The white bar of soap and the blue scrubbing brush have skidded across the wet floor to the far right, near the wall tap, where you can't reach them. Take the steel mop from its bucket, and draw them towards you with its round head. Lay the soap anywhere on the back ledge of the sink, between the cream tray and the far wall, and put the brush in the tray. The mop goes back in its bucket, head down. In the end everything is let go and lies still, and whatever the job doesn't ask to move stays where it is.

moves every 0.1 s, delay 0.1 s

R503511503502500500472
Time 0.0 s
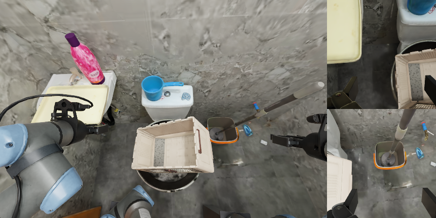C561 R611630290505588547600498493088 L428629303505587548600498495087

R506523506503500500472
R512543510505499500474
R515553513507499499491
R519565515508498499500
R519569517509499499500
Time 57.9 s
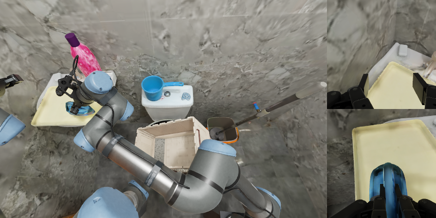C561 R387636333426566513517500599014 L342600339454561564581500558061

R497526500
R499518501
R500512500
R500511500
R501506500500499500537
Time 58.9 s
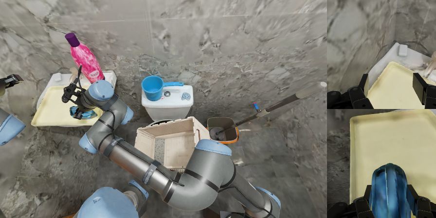C561 R385647333427567512516500599051 L342600339454561564581500558061

hold
hold
hold
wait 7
R507494499
R514487498
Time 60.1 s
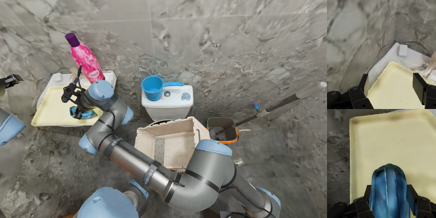C561 R385646333426567512516500599051 L342600339454561564581500558061

R526477496
R533471496
R538467495
R538465495
R535470495
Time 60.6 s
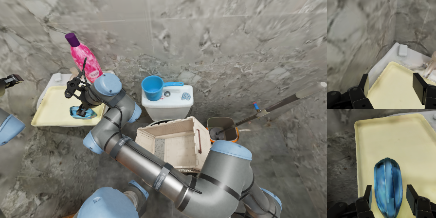C561 R397635331426567512516500599051 L342600339454561564581500558061

R531473495
R522482497
R516487498
R507495500
R504498500
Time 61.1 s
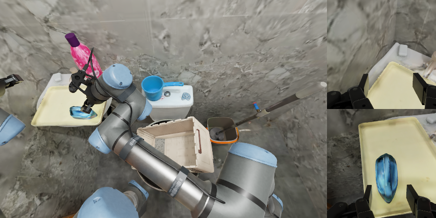C561 R408625329426566512516500599051 L342600339454561564581500558061

hold
hold
hold
hold
hold
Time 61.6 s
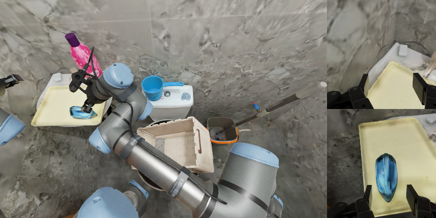C561 R409624329426567512516500599051 L342600339454561564581500558061

hold
hold
hold
hold
hold
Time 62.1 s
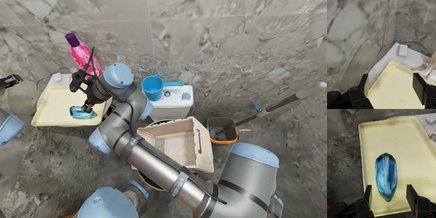C561 R409624329426567512516500599051 L342600339454561564581500558061

hold
hold
hold
hold
hold
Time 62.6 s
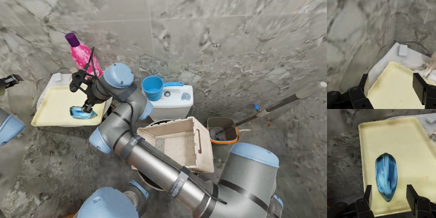C561 R409624329426567512516500599051 L342600339454561564581500558061

done
